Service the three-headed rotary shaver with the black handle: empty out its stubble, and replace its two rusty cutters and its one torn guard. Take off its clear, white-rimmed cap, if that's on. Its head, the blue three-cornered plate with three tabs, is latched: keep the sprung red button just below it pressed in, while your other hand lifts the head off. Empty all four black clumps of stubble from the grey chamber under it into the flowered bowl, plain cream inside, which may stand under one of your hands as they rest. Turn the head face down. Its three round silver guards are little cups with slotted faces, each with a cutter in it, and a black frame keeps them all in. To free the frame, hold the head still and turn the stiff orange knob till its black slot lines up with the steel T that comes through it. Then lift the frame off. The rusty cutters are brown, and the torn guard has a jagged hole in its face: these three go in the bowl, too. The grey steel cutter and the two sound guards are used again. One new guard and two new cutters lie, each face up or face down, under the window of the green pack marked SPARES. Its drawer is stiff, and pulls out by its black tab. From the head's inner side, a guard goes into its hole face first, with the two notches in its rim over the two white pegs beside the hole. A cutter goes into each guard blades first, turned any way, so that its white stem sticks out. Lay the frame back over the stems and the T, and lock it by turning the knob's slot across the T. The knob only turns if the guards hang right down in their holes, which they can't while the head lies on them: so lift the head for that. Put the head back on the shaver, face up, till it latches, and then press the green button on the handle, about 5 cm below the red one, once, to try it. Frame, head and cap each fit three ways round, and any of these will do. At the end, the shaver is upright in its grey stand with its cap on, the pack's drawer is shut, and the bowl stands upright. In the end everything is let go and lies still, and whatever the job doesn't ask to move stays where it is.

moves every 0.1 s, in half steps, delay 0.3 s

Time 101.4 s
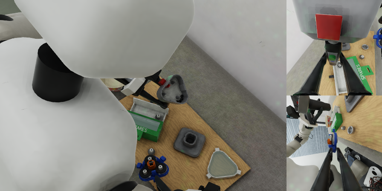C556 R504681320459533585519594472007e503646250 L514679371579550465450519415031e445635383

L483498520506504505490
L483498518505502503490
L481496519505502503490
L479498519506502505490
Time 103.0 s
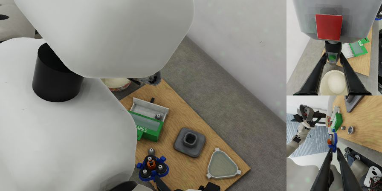C556 R504681320459533585519594472007e503646250 L497678388570564468443523422031e435626389

L481500521504500505490
L483498520506498505490
L482498523504498505490
L480500523504498507490
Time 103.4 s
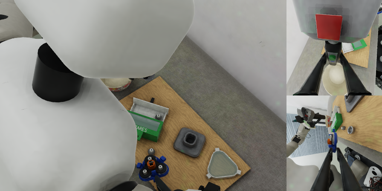C556 R504681320459533585519594472007e503646250 L493678392567568470442523422031e434624390

L480500523504498507490
L479500521504498505490
L482500523504498505490e501482508
L480500523504498507490e502482508
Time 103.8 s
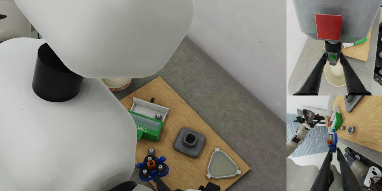C556 R504681320459533585519594472007e503646250 L489678396564571472442522422031e432622390

L484496524506498505490
L481500521504498505490
L479502521504498505490
L480502523504498507490
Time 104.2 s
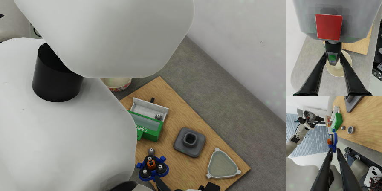C556 R504681320459533585519594472007e503646250 L485678401562575475442522422031e432619391

L480502523504498507490
L482500523504498507490
L482500523504498507490
L480502523504498505490
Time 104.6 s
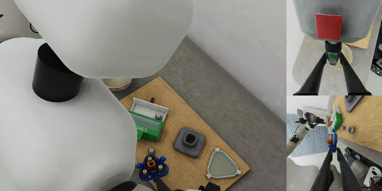C556 R504681320459533585519594472007e503646250 L481678405558578478442522422031e431618391

L481502521504498505490
L481504519504498507490e508490504
L481506521504498507490e510490505
L482504523505498509490
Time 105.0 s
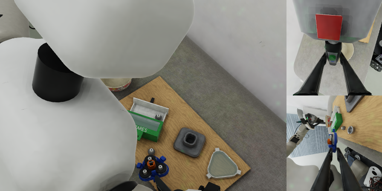C556 R504681320459533585519594472007e503646250 L477679410555581481442521421031e431618392

L483506520504498507490
L481510519503498510490
L481514514503498510490
L485514511502500508490
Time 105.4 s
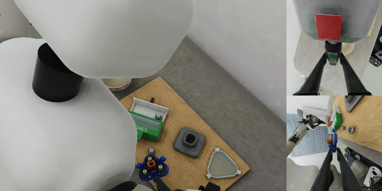C556 R504681320459533585519594472007e503646250 L473680414551585484442520421031e432617392

L484514509502500508490
L487516506501500508490
L488516502501500508490
L490516501501500508490
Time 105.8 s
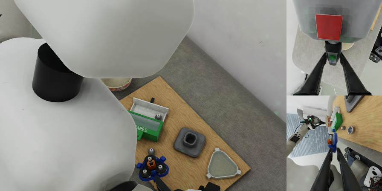C556 R504681320459533585519594472007e503646250 L469682417545588487441518421031e434618392

L490514501500500506490
L494512500499500504490
L492512501500500506490e517500501
L494510500e517500501
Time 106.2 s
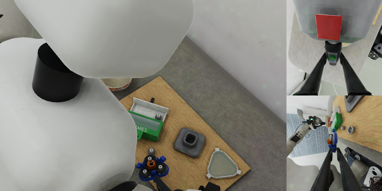C556 R504681320459533585519594472007e503646250 L467685418541590487441515421031e436620392

L499506503501500504490
L498508501
L496508501499500504490
L496508499
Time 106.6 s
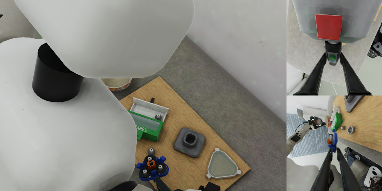C556 R504681320459533585519594472007e503646250 L466688418537592487440513421031e438620392

L497508499
L496506499501500504490
L496506499
L497506499
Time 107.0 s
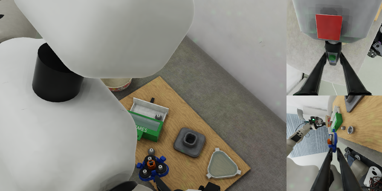C556 R504681320459533585519594472007e503646250 L466689418536592487440512421031e439622391

L497506499499500503490
L496506499
L496506499
L496506499501500504490
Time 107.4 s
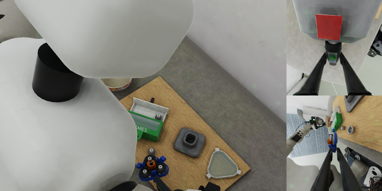C556 R504681320459533585519594472007e503646250 L465690418534593487440511421031e440623391

L497506499e511498501
L499506498e513500500
L499504503501502502490
hold
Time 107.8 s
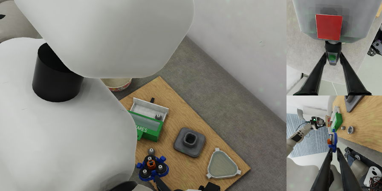C556 R504681320459533585519594472007e503646250 L464691418532594487440510421031e441623390

hold
hold
hold
hold
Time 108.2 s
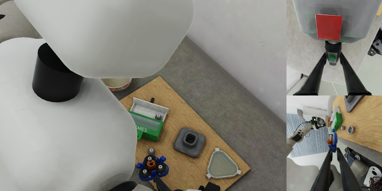C556 R504681320459533585519594472007e503646250 L464692418532594488439510421031e442623390

hold
L499494498511500513490
L501488497522500524490
L509476501526500523490
L507478502524500524490
L508478499524500524490
L508480499527500525490
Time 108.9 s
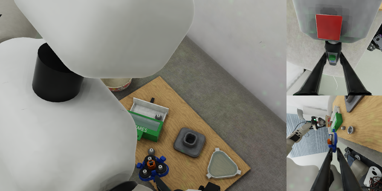C556 R504681320459533585519594472007e503646250 L463691417518598498438510422031e440619392

L510480497525500526490
L511482494525500526490
L513482494525502526490
L514482491525502526490
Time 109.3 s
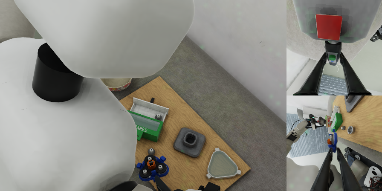C556 R504681320459533585519594472007e503646250 L464687417498599517436512424031e440614394

L516482491525500526490
L515484489525500526490
L515484489525502526490
L515484489525502526490
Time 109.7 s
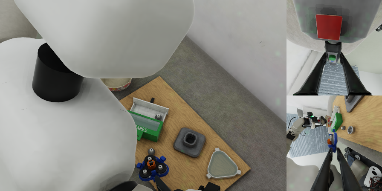C556 R504681320459533585519594472007e503646250 L466683416478591535433512427031e445614393

L515482489525500526490
L515482489525500526490
L511490494515502514490
L503498497e517494495
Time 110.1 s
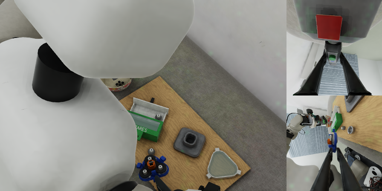C556 R504681320459533585519594472007e503646250 L468679413461577551431512429031e453616392

Le510492499
L505496503
hold
hold
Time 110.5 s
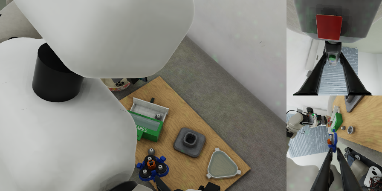C556 R504681320459533585519594472007e503646250 L470678412455568558429512431031e458617390

L497502505490498488490
L494504508483498480490
L494500506489500487490
L495502506489500487490
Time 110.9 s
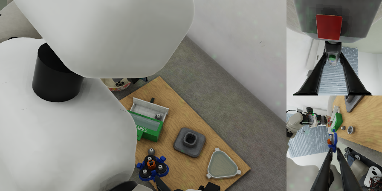C556 R504681320459533585519594472007e503646250 L470678412456570556429512430031e458616390

L495504506484500484490
L494502508487500485490
L496502508489500485490
L495502506488498487490
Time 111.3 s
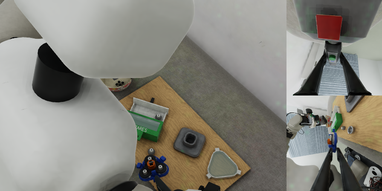C556 R504681320459533585519594472007e503646250 L468679413465580548431512429031e453614392

L495502506488498487490
L497500505492500488490
L497500505493500490490
L499500504493500490490
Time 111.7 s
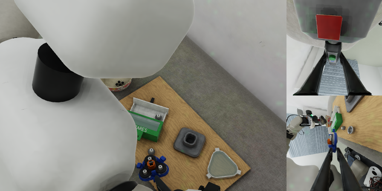C556 R504681320459533585519594472007e503646250 L467680414473588540432512428031e448612393

L497500505493498492490
L497500505493500492490
L497500505493500492490
L497502503494498494490
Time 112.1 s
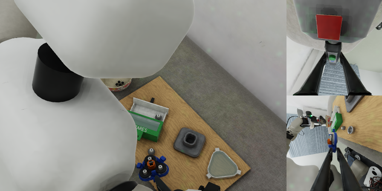C556 R504681320459533585519594472007e503646250 L466681415480592534433513427031e445611394

hold
L497500503496500495490
L497500503496500493490
L497502503494500494490
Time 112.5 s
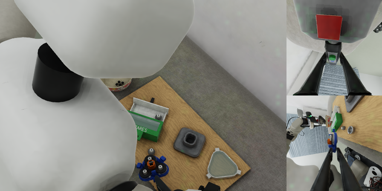C556 R504681320459533585519594472007e503646250 L466681416484594530434512426031e443611394

L497502503493500492490
L495502506494498494490
L495502504494498494490
L499502503496500493490
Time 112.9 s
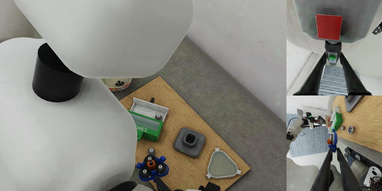C556 R504681320459533585519594472007e503646250 L465682416489596526434512426031e442611394

hold
hold
hold
hold
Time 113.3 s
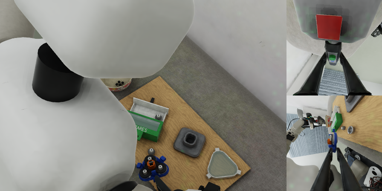C556 R504681320459533585519594472007e503646250 L465682417493597522435513425031e441610394

L554498466486500477490e508502499
L669476390457502430490e527506498
L739432328435504401490e541510496
L686418353444504421490e534510495
L576456434475504466490e514504498
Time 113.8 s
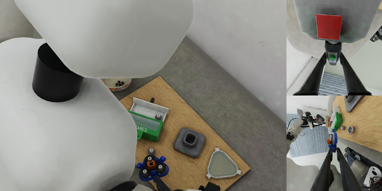C556 R504681320459533585519594472007e503646250 L475681411508599513437516424031e442611394

L512492486494500494490
hold
hold
hold
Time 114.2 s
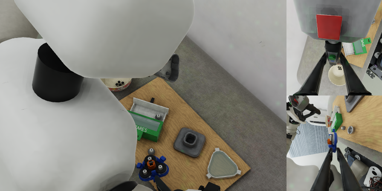C556 R504681320459533585519594472007e503646250 L504671389549586485443518420031e447612394

hold
L508504491497500497490e506506498
L531514471490500488490e520522491
L560526443479498475490e538542482
L577534419471494467490e547560468
L581534399465490463490e548574453
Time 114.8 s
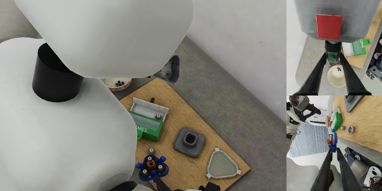C556 R504681320459533585519594472007e503646250 L505672387551584483444518419031e448614393

L576530390460486460490e544578440
L562524392461484462490e535572432
L548518405464480467490e526562431
L531512425471482476490e517546442
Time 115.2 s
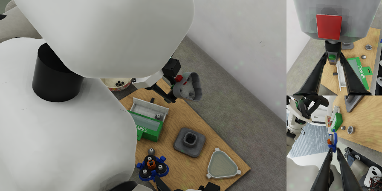C556 R504681320459533585519594472007e503646250 L521678370572563471453513412031e457626386

L515506455483488486490e509526462
L505502484494496495490e502510487
hold
hold
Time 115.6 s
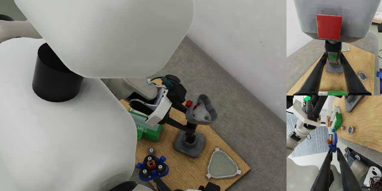C556 R504681320459533585519594472007e503646250 L530682353587538469466501406031e462637374

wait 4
L502500499
L502504499
L500504500
L497506499
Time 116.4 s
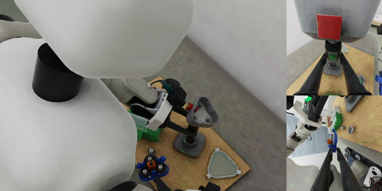C556 R504681320459533585519594472007e503646250 L530682352588537470467500405031e462638372

L499506498
L500506500
L500506500
L497506499
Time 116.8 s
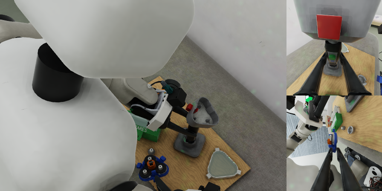C556 R504681320459533585519594472007e503646250 L531683352588537470468500405031e463638371

L497506499
L500506500
L499506498
L499506498
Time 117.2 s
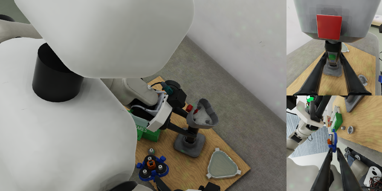C556 R504681320459533585519594472007e503646250 L531684352588537470468500405031e463639370

L497508499
L499508498
L499506498
L500506500
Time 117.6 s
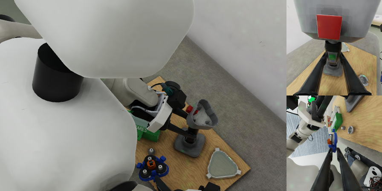C556 R504681320459533585519594472007e503646250 L531685352588537470468500405031e463639369

L498506501
L497506499
L497508499
L500508500
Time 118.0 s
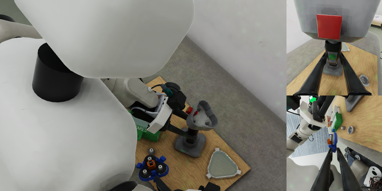C556 R504681320459533585519594472007e503646250 L531686352588536470468500405031e464640368

L500506500
L497506499
L497506499
L500508500
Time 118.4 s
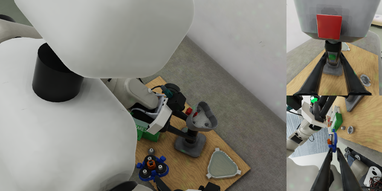C556 R504681320459533585519594472007e503646250 L531687352588537470468500405031e464640367

L500508500
L497506499
L497506499
L500506500
